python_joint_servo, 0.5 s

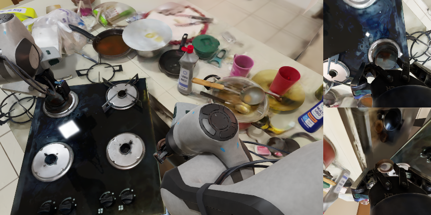R joints 20 3 19 -150 7 173 -13, 408 -7 120, 24 23 -94, -70 71 0, 61. L joints -4 27 15 -111 -10 138 25, 614 433 91, 1 0 -100, 14 99 0, 79. Camera 148 2 748, 55 2 -84, 4 -100 0
right.servo_j([0.350, 0.061, 0.328, -2.612, 0.118, 3.023, -0.226])
right.gripper.move(0.061)
left.servo_j([-0.075, 0.474, 0.254, -1.939, -0.179, 2.407, 0.430])
left.gripper.move(0.079)

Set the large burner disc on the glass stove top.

right.servo_j([0.521, 0.188, 0.228, -2.432, -0.142, 2.970, 0.072])
right.gripper.move(0.048)
left.servo_j([-0.076, 0.463, 0.255, -1.949, -0.178, 2.405, 0.430])
left.gripper.move(0.065)
